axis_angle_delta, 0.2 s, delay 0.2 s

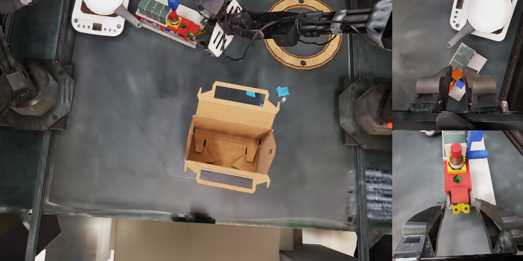R 197 29 71, 28 68 -68, 91 -40 -3, 44. L 245 156 198, -9 23 -97, 98 18 -5, 15. Camera -259 20 928, 20 0 -98, 6 -100 1

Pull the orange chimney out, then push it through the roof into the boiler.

right position: -0.3 -4.6 2.3; rotation: -0.74 0.10 0.67 10.2; gripper: 4.4
left position: 0.0 0.0 0.0; rotation: -0.06 0.43 0.90 0.1; gripper: 0.0
